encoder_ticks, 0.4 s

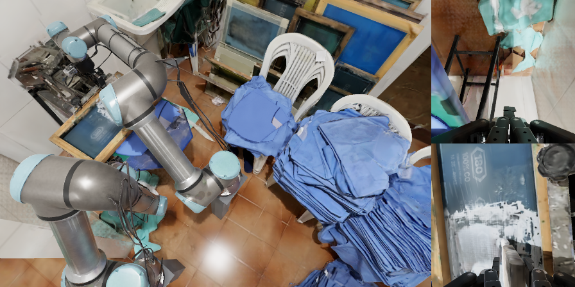R joints 82 -42 51 -82 -93 81, 736 -235 115, -27 -1 -96, 96 1 -27, 33. L joints 31 -58 143 -198 -50 -57, 482 30 -10, 71 7 -70, -10 100 0, 0. Camera -167 22 1081, 26 -33 -91, -79 -61 0
2980,1568,2623,1111,995,2975,33,2397,1390,3670,-200,1479,1404,0

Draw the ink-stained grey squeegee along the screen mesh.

2979,1553,2647,1100,993,2974,33,2397,1390,3670,-200,1479,1404,0
